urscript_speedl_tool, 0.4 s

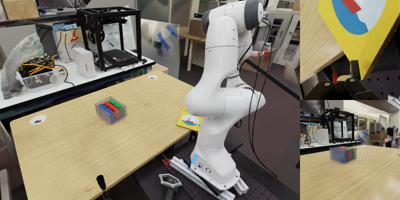R 306 686 744, -82 56 -8, 56 83 4, 48. Camera 693, 0 55 84, 100 0 0

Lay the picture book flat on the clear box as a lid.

speedl(in_tool([0.001, -0.014, 0.020, 0.01, -0.01, 0.00]), a=5)
rq_move(115)
